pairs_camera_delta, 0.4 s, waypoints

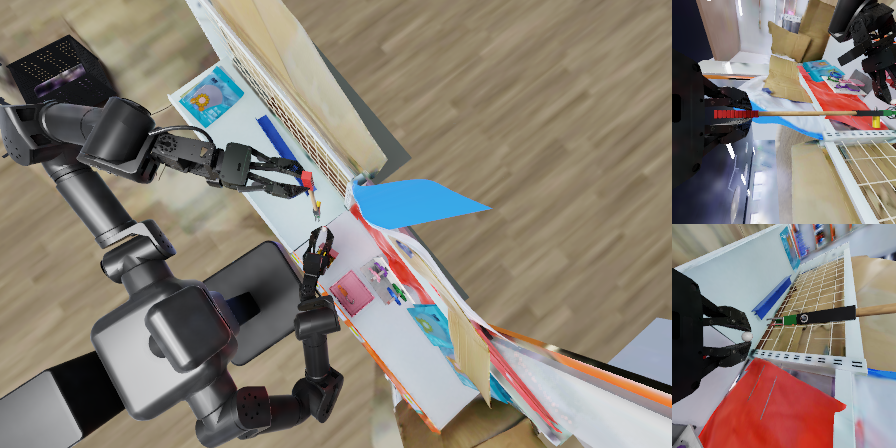R -43 22 1030, 19 -79 58, 98 22 -2, 21. L -63 -85 597, 95 19 27, 15 -98 15, 16. Camera 1194, 0 -12 -99

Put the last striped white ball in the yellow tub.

R: position x=-11 y=+31 z=-18 rotation rx=-5.1 ry=-1.1 rz=+1.7 grip=-21 | L: position x=-2 y=-16 z=+24 rotation rx=-4.3 ry=-3.2 rz=-4.3 grip=-16
